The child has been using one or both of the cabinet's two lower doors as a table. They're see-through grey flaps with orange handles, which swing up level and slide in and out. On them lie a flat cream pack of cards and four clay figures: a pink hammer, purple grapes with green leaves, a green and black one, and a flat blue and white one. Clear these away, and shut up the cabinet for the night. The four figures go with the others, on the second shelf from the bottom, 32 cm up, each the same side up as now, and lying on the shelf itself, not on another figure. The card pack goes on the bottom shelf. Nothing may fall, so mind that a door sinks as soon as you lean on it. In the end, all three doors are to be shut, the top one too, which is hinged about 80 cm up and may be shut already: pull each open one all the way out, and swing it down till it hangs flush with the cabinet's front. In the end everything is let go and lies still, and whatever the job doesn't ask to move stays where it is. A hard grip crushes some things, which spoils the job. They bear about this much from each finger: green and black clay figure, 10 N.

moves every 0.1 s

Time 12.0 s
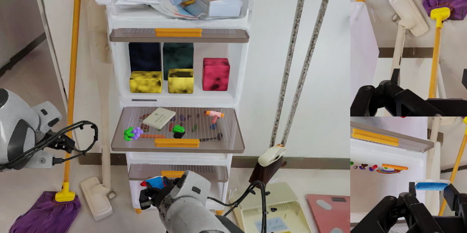C534 R485649389468544584407504462046e592629258 L404652425502586551400500504089e413612273

R491518542510510506490
R493511532508507505490
R493510532509507505490
R493510534509508505490
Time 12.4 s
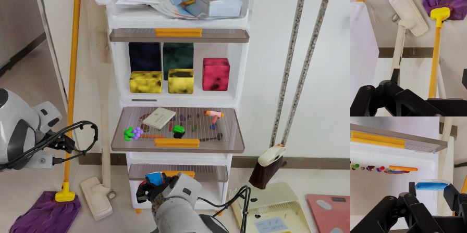C534 R484655400474539588404503471046e578634260 L404652425502586551400500504089e413612273

R492514538510509505490
R493509531509507505490
R493506535509507504490
R493503538508507504490
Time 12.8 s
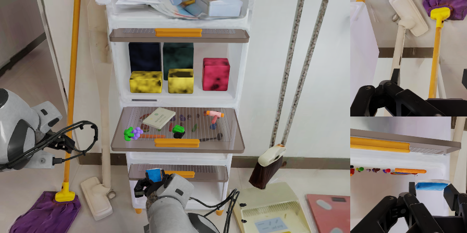C534 R483660408481535592402502478046e568640262 L404652425502586551400500504089e413612273

R492504543507507504490
R493501534506505503490
R493499537505505503490
R493498539505505502490
